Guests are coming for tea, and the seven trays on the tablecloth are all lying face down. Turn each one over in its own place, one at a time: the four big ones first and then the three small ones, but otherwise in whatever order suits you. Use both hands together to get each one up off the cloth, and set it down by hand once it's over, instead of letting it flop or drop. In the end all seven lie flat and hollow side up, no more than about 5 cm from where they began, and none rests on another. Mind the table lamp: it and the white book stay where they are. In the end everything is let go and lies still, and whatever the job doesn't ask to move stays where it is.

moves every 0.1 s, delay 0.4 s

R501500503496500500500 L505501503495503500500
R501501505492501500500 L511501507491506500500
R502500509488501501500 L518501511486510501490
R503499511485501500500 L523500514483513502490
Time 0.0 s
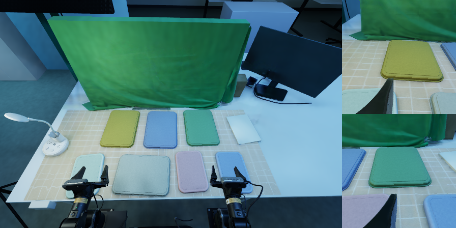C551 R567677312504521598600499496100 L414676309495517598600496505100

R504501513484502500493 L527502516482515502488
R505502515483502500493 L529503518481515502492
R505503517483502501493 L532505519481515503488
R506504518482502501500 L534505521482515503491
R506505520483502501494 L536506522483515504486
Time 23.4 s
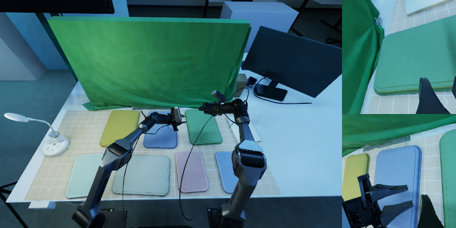C551 R551669393448569550581558505044 L524689389580547537519538409022

R532539499496497492505 L507516497490489501493
R525534498496498493500 L506514497492492500500
R525533498496498493500 L507513498492491500500
R527533499497497493500 L508513498492490500500
R531538499497496492500 L509515498491489500500
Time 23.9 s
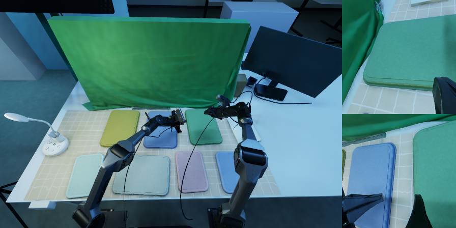C551 R563679394455575549587549506053 L526694388575553540530526408000

R525531500498497494500 L508510498494492500500
R524529500498497494500 L508510499494492499500
R523528500498497494500 L507510499494492499500
R523528500498497494500 L508510499494492499500
R521526500498497494500 L508509498495493500500
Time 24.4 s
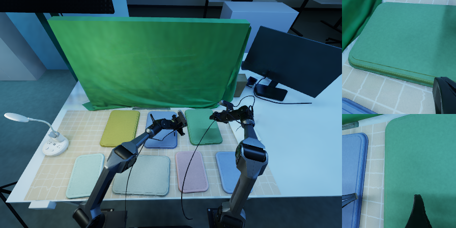C551 R574692393461580545591541506053 L528701386569560541542513410000

R517522500498497495500 L507507498496494500500
R513519499498497496500 L506505497496496500500
R510516499498497497500 L506504497497497500500
R509515498498498497500 L506503497
R508514498498498498500 L506503497499498500500
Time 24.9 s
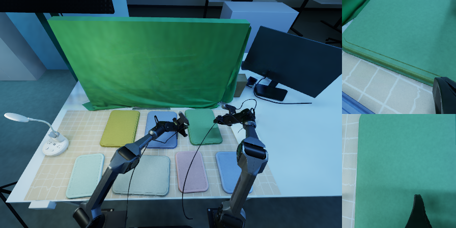C551 R582700394465583543593535508053 L529706386564564542551505414000

R507513498499498498500 L505503497499499500500
R507513498499498498500 L505503497498499500500
R507513498498498498500 L505502497499499500500
R505512498 L505501497
R503510498 L505500497
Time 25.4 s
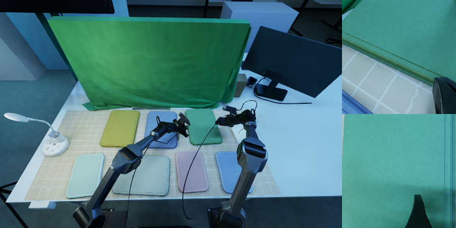C551 R586704394466584542594533510053 L530708386562566542555501417000

R501507497 L505498497
R500506497 L505498498
R500506497 L504498498
R500505497 L504498499
R499504497 L502498500
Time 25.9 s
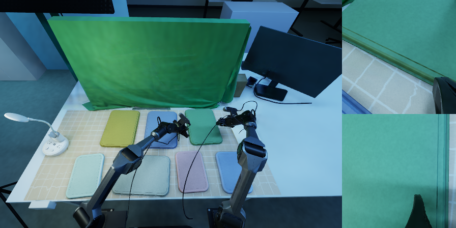C551 R587705395467585542594531510053 L530709386562567542557499418000

R499502498 L501498501
R499501499
R499501499
hold
hold
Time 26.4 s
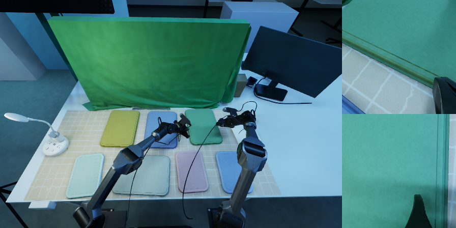C551 R588707395468585541595531511053 L531709385562567541556500417000

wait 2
R498515497497500501500 L497513496498500501500
R496530495494501501500 L494526493497500503500
R496527495495500501500 L494525492497500503500
R495524494495500501500 L496524493496500503500
R496519496496501501500 L497523495496500502500
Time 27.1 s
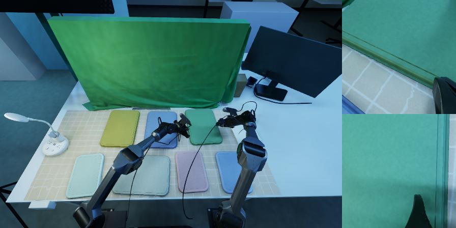C551 R588707394468586540595531511053 L531709385562566542556500417000

R497512499 L498517496496500501500
R498507500 L498512497
R498503501 L499506498
R498502501500501500500 L499505498
R493502500 L500505498
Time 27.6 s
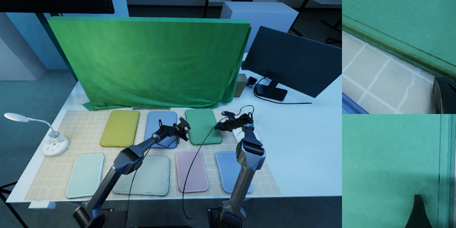C551 R587716392466588534594533508053 L530718383559570540556500417000

R488503499 L501505498
R483502499 L503505499
R480502499 L504505498
R480502498 L504505497
R483502498 L503505495
R485501498 L503505495
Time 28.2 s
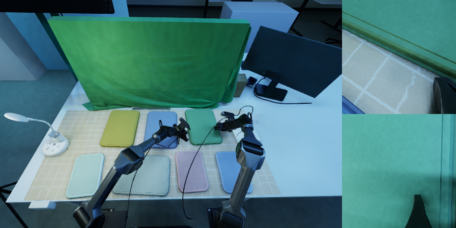C551 R586716392467588535594532509053 L530718384560570540556500417000

R485501499 L503505494
R483500498 L504505494
R481499498 L504506494
R479498498 L505506493
R480499498498499502500 L504506493
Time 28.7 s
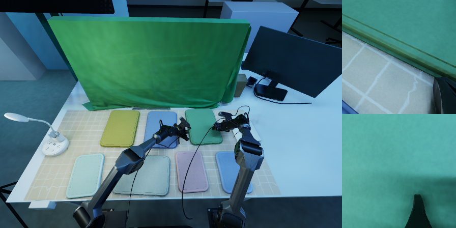C551 R583716392468588536595531508054 L531718385560569540557499418000

R480499498498498503500 L504507492
R481498498498498503500 L504508492
R481498498498498503500 L504508492
R481498498498498503500 L504507492
R481498497498498503500 L504507492
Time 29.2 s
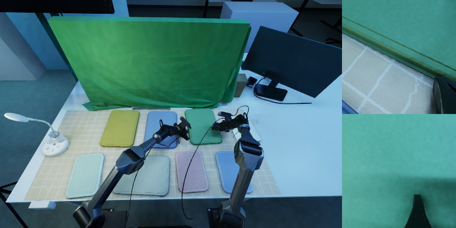C551 R583717392470588537595530507054 L531717385559569541557500418000

R482499498498498503500 L503507493
R483499498499498503500 L504506493
R483499498499498503500 L503506493
R483499498499498503500 L503505494
R484499497499498503500 L503505494
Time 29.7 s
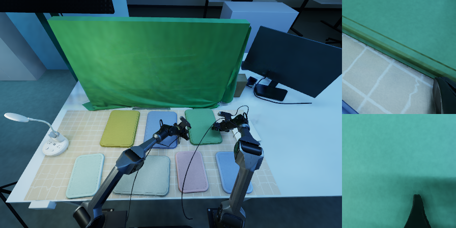C551 R583717392470588536595530506055 L531717385559570541557499418000

R484499497499498503500 L503505494
R484499497499498503500 L503505494
R484499497498498503500 L503505494
R484499497498498503500 L503505494
R484499498498498503500 L503505494
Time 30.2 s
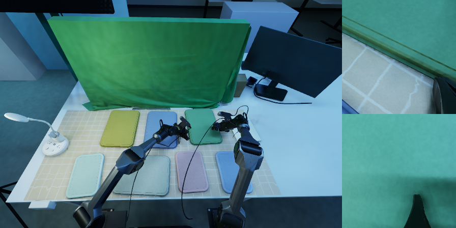C551 R583717392471588537595529506055 L531717385559570541557499418000

R484499497498498503500 L503505494
R484499498498498503500 L503505494
R484499497498497503500 L503505494
R484492499498497503500 L503505494
R484485500498497503500 L503505494
R484476499499498504500 L503505494
R483470499501498504500 L503505494
R482460498502498505500 L503505494
R482455498503499506500 L504505494
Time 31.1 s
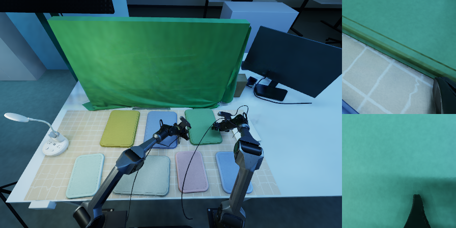C551 R583716392471588536595529506055 L531717385559570541557499418000

R483467498502499506500 L504505494
R482467497502499507492 L504504494
R481464496502500507492 L504503494
R481465496502500507494 L504502494
R477463495502500507489 L504501494
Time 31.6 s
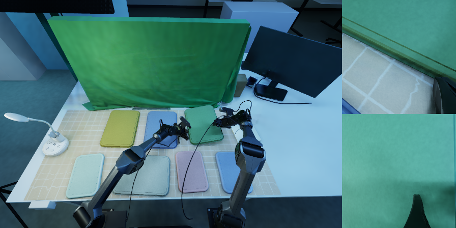C551 R581702392469586540595531507055 L531717385559570540557499418000

R476462495502500507490 L504500494
R476466495502500507494 L504500494
R472469494502501507489 L505499494503504500500
R470471493502501507490 L505498495506507500500
R476479493501502506495 L505497496507508499500
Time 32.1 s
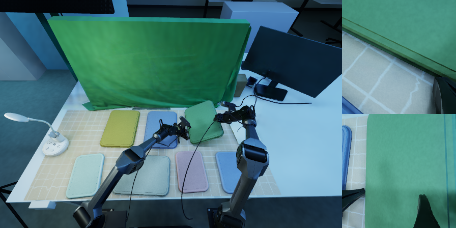C551 R577687392466582546594534507040 L530717385559570540557499418000

R474486492501502506491 L505494498508508498500
R476491492500503505491 L504493500508508498500
R484497495500503504495 L503493501507506498500
R496490502503506501492 L497493506507504498500
R504486506505507500493 L491493511507502499500
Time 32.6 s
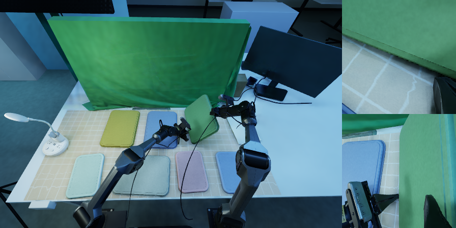C551 R563671390460576551591541510027 L531718384561569539551503414000

R506487508506507499500 L488492514507502499500
R508489509506507499500 L487492514506501499500
R510491510505507498494 L487493515505500499500
R512492511505507498494 L486492516505499499500
R513492511505507498500 L486492516505499499500
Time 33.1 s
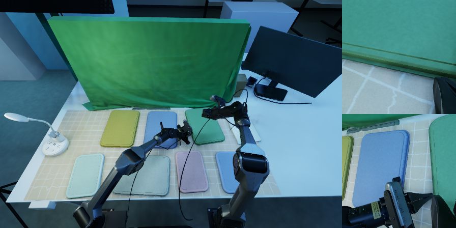C551 R550670385453575546587548511016 L536718380566565537542509410000

R515492511506507498500 L485492517505498499500
R516492511506507498500 L485492517504498499500
R516493511505507497500 L485492517504498500500
R518494511505507497500 L485492517503498500500
R520495512505507497500 L485492517503497500500
